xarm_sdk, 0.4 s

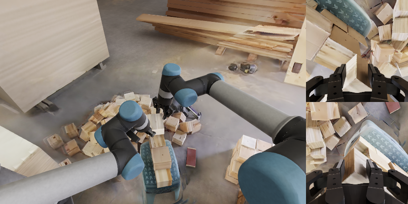R 487 -15 566, 0 14 -99, -70 -71 -10, 36. L 402 64 543, 32 -18 -93, 69 72 10, 36. Camera -71 42 1226, 71 -2 -71, -5 -100 -2
right.set_servo_cartesian([487.2, -15.0, 565.8, -174.5, 5.7, -43.9])
right.set_gripper_position(361)
left.set_servo_cartesian([402.1, 63.6, 543.0, 173.8, 20.9, 134.0])
left.set_gripper_position(359)

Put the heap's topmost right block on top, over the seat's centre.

right.set_servo_cartesian([457.3, -11.7, 566.0, -174.2, 5.4, -40.9])
right.set_gripper_position(360)
left.set_servo_cartesian([375.7, 54.3, 549.5, 173.4, 22.5, 136.1])
left.set_gripper_position(361)
